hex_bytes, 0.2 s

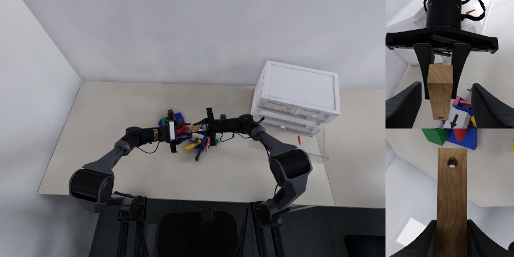R 9 789 409, -88 45 16, 10 49 -87, 26. L -28 753 377, 90 33 27, 9 48 -87, 48. Camera 992, -1 89 46, 100 1 0

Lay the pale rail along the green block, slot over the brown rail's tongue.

8008008008017FF7F6DB380080185C800800800822
